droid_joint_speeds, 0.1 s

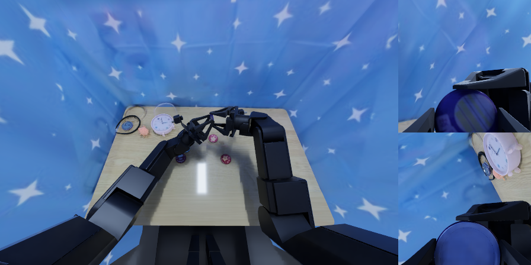R joints -9 1 4 -104 -88 -53 62, 516 -33 203, 36 89 -28, -49 -8 -87, 48. L joints 13 -8 -27 63 41 -59 20, 514 -21 201, 43 -76 49, -85 -16 50, 50. Torso joints 32. Base. Camera 218 27 613, 50 -1 -87, -1 -100 1

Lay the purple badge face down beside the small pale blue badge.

[0.00, 0.02, 0.00, 0.00, 0.00, 0.00, 0.00, 0.94, 0.00, 0.00, 0.00, 0.00, 0.00, -0.08, 0.07, 0.32, 0.000, 0.000, 0.000, 0.00]
